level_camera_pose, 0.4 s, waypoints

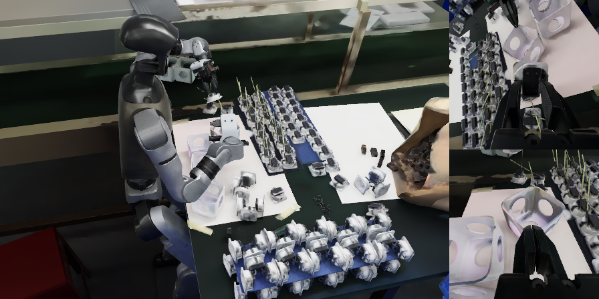R 8 850 967, -12 45 88, 99 -1 13, 0. L -41 795 1136, 27 67 -69, -90 44 7, 22. Camera 933, 0 69 73, 100 -1 0
R502713492488545588599499513000 L490699534527567431410544507022

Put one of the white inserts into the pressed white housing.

R502714491488547587599501512000 L492701524512572432411539525009
